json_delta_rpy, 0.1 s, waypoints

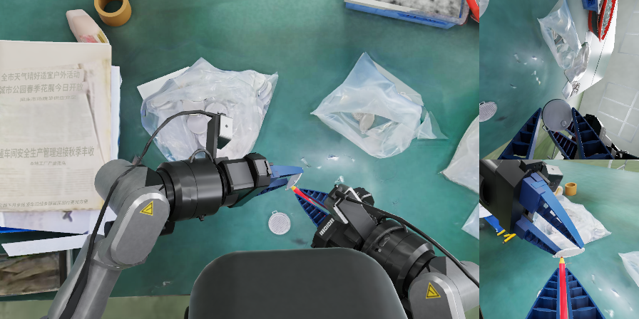R 258 -105 137, 57 63 -53, 73 -69 -4, 7. L 289 -81 150, 18 -83 -53, 24 -48 84, 41. Camera 129 7 1117, 20 -1 -98, -4 -100 0

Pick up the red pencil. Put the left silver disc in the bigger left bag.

{"right": {"position": {"x": -4.2, "y": 1.3, "z": 7.1}, "rotation": {"roll": 0.2, "pitch": 0.1, "yaw": 0.2}, "grip": 0.00}, "left": {"position": {"x": 0.5, "y": 0.5, "z": -0.6}, "rotation": {"roll": 0.0, "pitch": 0.2, "yaw": 0.1}, "grip": 0.30}}
